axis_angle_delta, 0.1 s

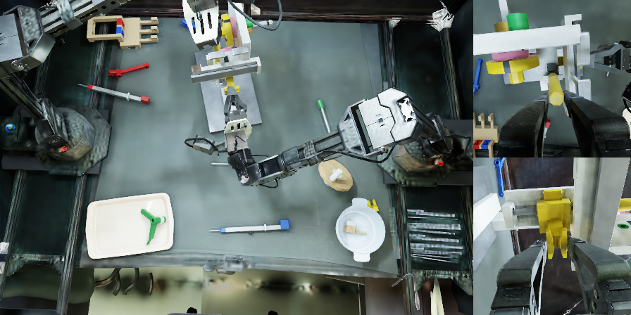R 90 29 157, 97 26 -2, 2 0 100, 22. L 150 64 300, 4 -26 -97, -98 -19 1, 16. Camera -303 -5 972, 27 2 -96, 4 -100 -1

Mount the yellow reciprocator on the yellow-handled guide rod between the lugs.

right position: 0.0 0.0 0.0; gripper: 0.0
left position: 0.0 -0.1 -0.5; rotation: 0.59 0.38 -0.72 0.4; gripper: 0.0
